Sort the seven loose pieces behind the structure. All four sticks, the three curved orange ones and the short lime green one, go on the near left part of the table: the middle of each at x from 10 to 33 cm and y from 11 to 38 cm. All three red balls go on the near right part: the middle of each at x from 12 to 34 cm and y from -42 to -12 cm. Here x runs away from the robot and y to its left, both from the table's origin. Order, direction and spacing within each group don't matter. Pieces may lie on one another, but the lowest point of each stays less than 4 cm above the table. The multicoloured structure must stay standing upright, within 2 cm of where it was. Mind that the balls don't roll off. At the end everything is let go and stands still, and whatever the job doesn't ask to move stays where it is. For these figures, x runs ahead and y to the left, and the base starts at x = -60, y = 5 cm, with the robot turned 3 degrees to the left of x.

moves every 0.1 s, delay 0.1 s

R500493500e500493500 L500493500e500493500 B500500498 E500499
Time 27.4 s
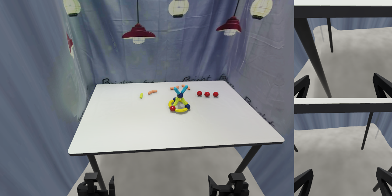C536 R575656325499535594600499501089e570648165 L453660325501537593600498499089e459648167 E500536

R499489498e501485499 L500485500e500486500
R499483498e501479499 L500479500e500480500
R499481499e501477499 L500477500e500478500
R500479499e501477499 L500476501e500477501
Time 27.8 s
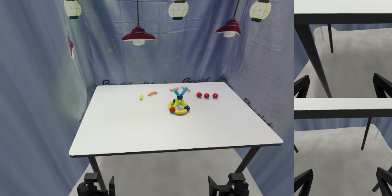C536 R577657326499535594600499501089e573649167 L455661326501537593600498500089e462650168 E500536

R500478499e501477500 L500476501e500477501
R500477499e500477500 L500476500e500477500
R499477500e500477500 L500476500e500477500
R499478500e500477500 L500477500e500477500
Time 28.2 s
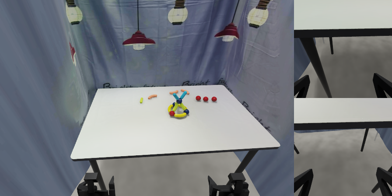C535 R576652326501535594600499500089e568644167 L453656328502537593600498498089e458644169 E500536

R500478500e500477500 L500477500e500477500
R500478500e500477500 L500477500e500477500
R500478500e501477500 L500476500e500477500
R499478499e501477499 L500477500e500477500
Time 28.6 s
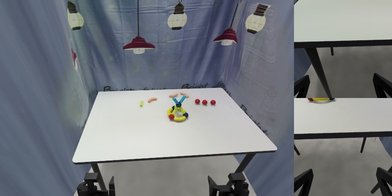C536 R576657324499535594600499501089e572648165 L454660324501537593600498500089e461649166 E500536

R499478499e501476499 L500477500e500477500
R500478499e500477500 L500477500e500477500
R500477500e500477500 L500477500e500477500
R500478500e500477500 L500477500e500477500
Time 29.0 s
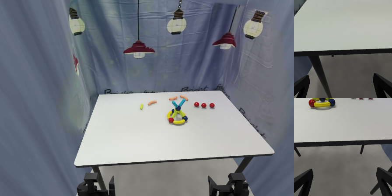C535 R572657325501535594600499500089e564649166 L449661327502537593600498498089e454650168 E500536

R499478500e500476500 L500477500e500477500
R499477499e500476500 L500476500e500477500
R500477499e500476499 L500476500e500477500
R500478500e501477500 L500477500e500477500
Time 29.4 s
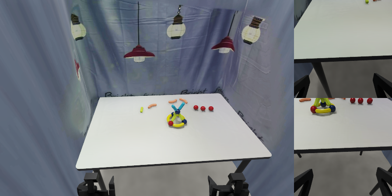C536 R579656326499535594600499502089e575648166 L457660325501537593600498500089e464649167 E500536

R499478500e501477500 L500477500e500477500
R500478500e501477500 L500477500e500477500
R500478499e500477499 L500477500e500477500
R499478499e500477499 L500477500e500477500
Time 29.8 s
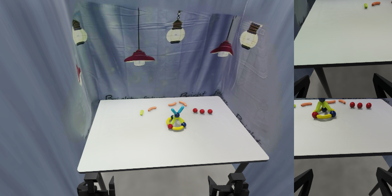C536 R576657325499535594600499501089e572649166 L454661325501537593600498500089e461650166 E500536

R499478499e500477500 L500477500e500477500
R500477500e500477500 L500477500e500477500
R500477500e500477500 L500477500e500476500
R499478500e501476500 L500477500e500476500
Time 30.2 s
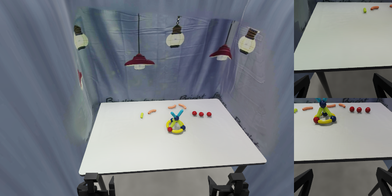C536 R576654327498535594600499502089e573646168 L453658326500537593600498501089e462647168 E500536

R499478500e501476500 L500477500e500477500
R500478499e500477500 L500477500e500477500
R500478499e500477499 L500477500e500477500
R500478499e500477500 L500477500e500477500
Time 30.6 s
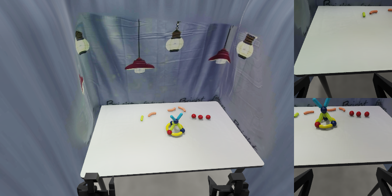C536 R578655326499535594600499501089e573647167 L455658327501537593600498500089e462647168 E500536

R500477500e501477500 L500477500e500477500
R499478500e500477500 L500476500e500477500
R499478500e500477500 L500477500e500477500
R500478499e500476499 L500477500e500477500
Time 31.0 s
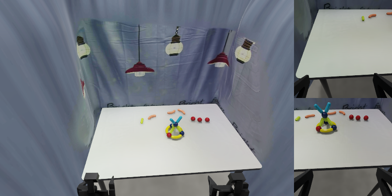C536 R575657327499535594600499501089e570649168 L452661328501537593600498499089e459649169 E500536

R500477499e501477500 L500477500e500477500
R500477500e501477500 L500477500e500477500
R500478500e500477500 L500477500e500477500
R500478500e500477500 L500477500e500477500
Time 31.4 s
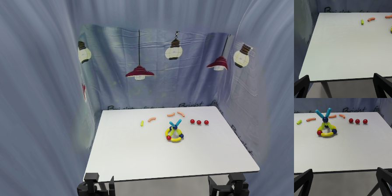C534 R573653330500535594600499501089e568645171 L451657331501537593600498499089e457645172 E500536

R499478499e500476499 L500477500e500477500
R499478499e501476500 L500477500e500477500
R499478499e500476500 L500476500e500477500
R500477500e500477500 L500477500e500477500
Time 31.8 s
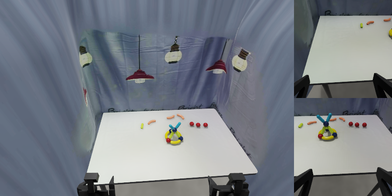C536 R575656327499535594600499501089e571647167 L452659327501537593600498500089e460648168 E500536

R500477500e500477500 L500477500e500477500
R500478500e501477500 L500477500e500477500
R500478500e501477500 L500477500e500477500
R499478499e500477500 L501477500e500477500
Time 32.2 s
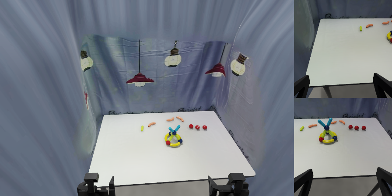C535 R574653322498535594600499502089e571645163 L451657321500537593600498501089e460646163 E500536

R499477499e500476499 L500477500e500477500
R500478500e500476500 L500477500e500477500
R500478500e500477500 L500476500e500477500
R499483500e500482500 L500481500e500482500
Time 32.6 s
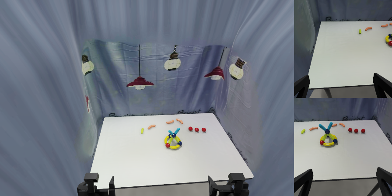C535 R576652326499535594600499501089e571644167 L453656327501537593600498500089e460645168 E500536

R499490499e501489499 L500489500e500489500
R500496499e501494499 L500496500e500494500
Re500495499 Le500496500
Re500496500 Le500496500
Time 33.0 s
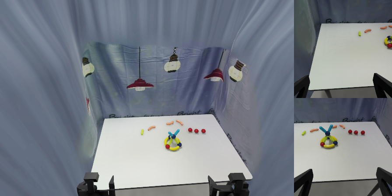C535 R575653327499535594600499501089e570645168 L452656328501537593600498500089e459646169 E500536

Re500496500 Le500496500
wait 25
E500651
E500651
E500613
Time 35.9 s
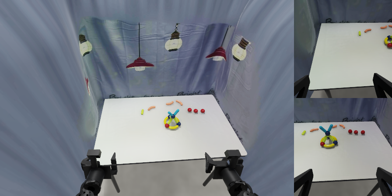C543 R577652326499535594600499502089e573644166 L454655326501537593600498500089e462644167 E500546

E500538
hold
hold
B505499500
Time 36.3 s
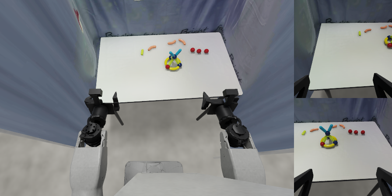C565 R573646325500535594600499501089e568638166 L451650326501537593600498499089e457639168 E500565

B509498500
B514496500
B517495500
B519494500
B519494500
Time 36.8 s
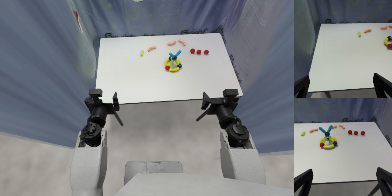C565 R573647322500535594600499501089e568639163 L451650323502537593600498499089e457639165 E500565

B519494500
B519494500
B519494500
B519493500
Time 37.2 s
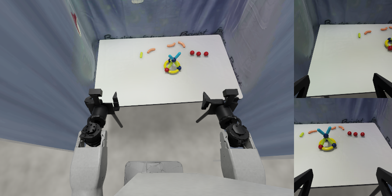C565 R574649328499535594600499502089e570641169 L452652328501537593600498500089e459641170 E500565

B519493499
B519493500
B519494500
B519494500
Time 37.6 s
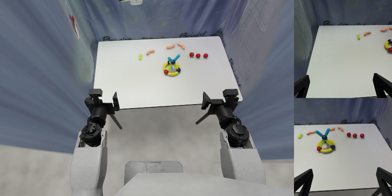C565 R573646325500535594600499500089e567638166 L451649327502537593600498499089e456638168 E500565

B519494499
B519494499
B519494500
B519494500
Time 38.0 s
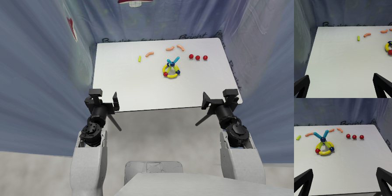C565 R576646324499535594600499501089e572639165 L454650324501537593600498500089e461639166 E500565

B519494500
B519493500
B519493500
B519493499
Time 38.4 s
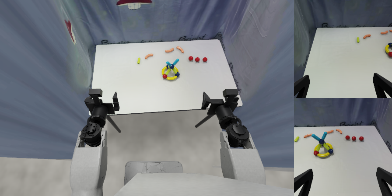C566 R576648324499535594600499502089e572640165 L454651324501537593600498500089e461640166 E500565

B519494499
B519494500
B519494500
B519494500
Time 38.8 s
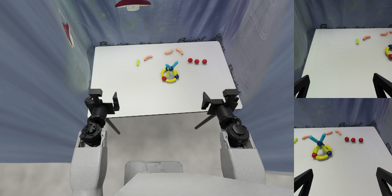C565 R576647328498535594600499502089e573639168 L454650327500537593600498500089e462639169 E500565

B519494500
B519494500
B519494499
B519493500
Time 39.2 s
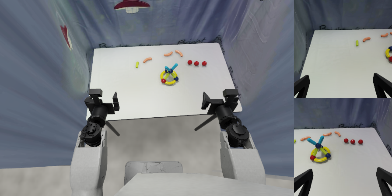C566 R578646323499535594600499501089e573638163 L455649323501537593600498500089e462638164 E500565

B519493500
B519493500
B519494499
B519494500
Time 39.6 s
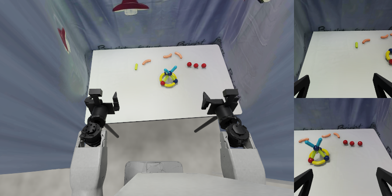C565 R577646327499535594600499501089e572638168 L454649328501537593600498500089e461638169 E500565

B519494500
B519494500
B519494500
B519494499
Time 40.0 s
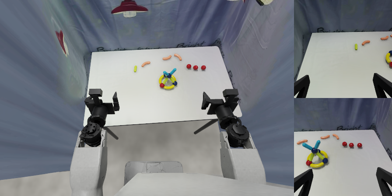C566 R575648323500535594600499500089e569640164 L453651325502537593600498499089e458640166 E500565

B519494499
B519493500
B519493500
B520493500
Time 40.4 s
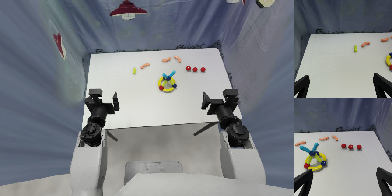C565 R576641323499535594600499501089e571633164 L454644324501537593600498499089e460634165 E500565

B520494500
B520494500
B519494499
B519494500
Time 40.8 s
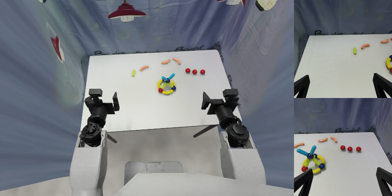C566 R573648322499535594600499501089e569640163 L451651323501537593600498500089e458641164 E500565

B519494500
B519494500
B519494500
B519493500
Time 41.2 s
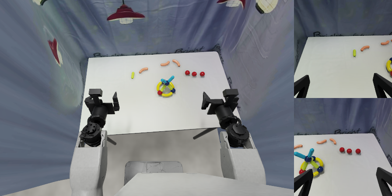C565 R574648325499535594600499502089e570640166 L452651325501537593600498500089e459640166 E500565

B519493500
B519493499
B519494499
B519494500
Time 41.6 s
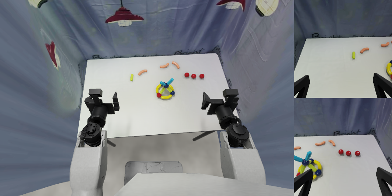C565 R578647325499535594600499501089e573639165 L456651325501537593600498500089e463640167 E500565

B519494500
B519494500
B519494500
B519494500
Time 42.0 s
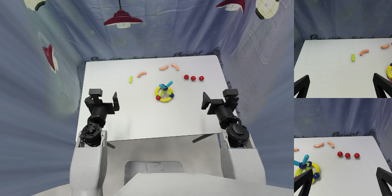C565 R577646324499535594600499501089e572638165 L454649324501537593600498500089e462638166 E500565

B519494500
B519493500
B519493499
B519493499
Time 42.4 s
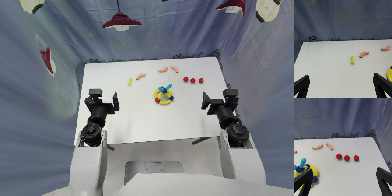C565 R574650327500535594600499501089e569642168 L452653328502537593600498499089e458643170 E500565

B519494500
B519494500
B519494500
B519494500
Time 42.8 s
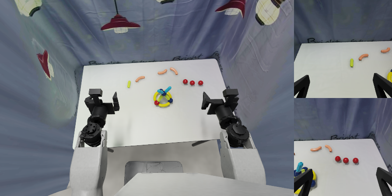C566 R578649323499535594600499501089e573641163 L455652323501537593600498499089e462642165 E500565

B519494500
B519494499
B519493499
B519493500
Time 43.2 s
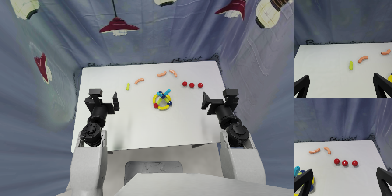C565 R576641324499535594600499502089e572633165 L453645324501537593600498500089e461634166 E500565

B519493500
B519494500
B519494500
B519494499
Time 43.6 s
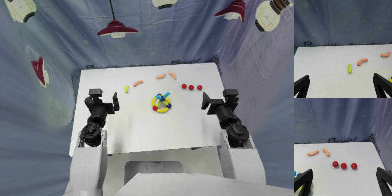C566 R573648327499535594600499502089e569640168 L451652327501537593600498500089e458641168 E500565

B519494500
B520494500
B520494500
B520494500
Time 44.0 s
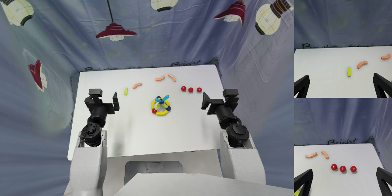C565 R575647330499535594600499501089e570639171 L453650330501537593600498500089e460639172 E500565

B519493500
B519493500
B519493499
B519494499
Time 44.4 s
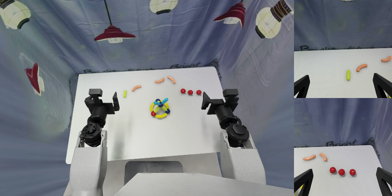C566 R571646324499535594600499501089e567638164 L449649324501537593600498500089e456638165 E500565

B519494500
B519494500
B519494500
B519494500
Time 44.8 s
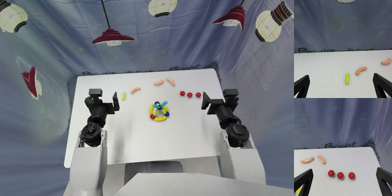C565 R577645325500535594600499500089e571637166 L454648326502537593600498499089e460638168 E500565

B519494500
B519494499
B519493499
B519493500
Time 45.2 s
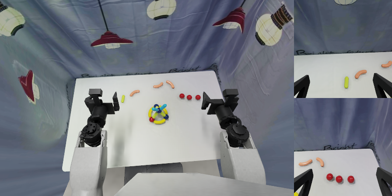C565 R577648324500535594600499500089e571640165 L455651326502537593600498498089e460640167 E500565

B519493500
B514495500
B510497500
B505498500
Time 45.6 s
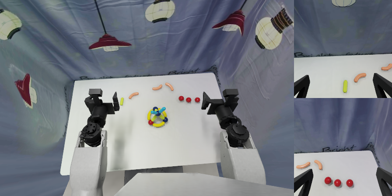C566 R572648327500535594600499501089e567640167 L450651328501537593600498499089e456641169 E500565

hold
hold
hold
R497507504502499499472 L501506502499500500460
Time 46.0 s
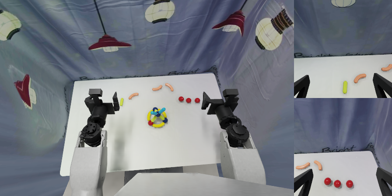C566 R572648327500535594600499501089e567640167 L450651327501537593600498499089e456641169 E500565

R494515507504497498472 L501514504498500500460
R490534513504494494484 L502530509494501501472
R487545517503491491500 L504541512491502501493e490506517
R486552521495488489500 L505548515488503501500e487508524
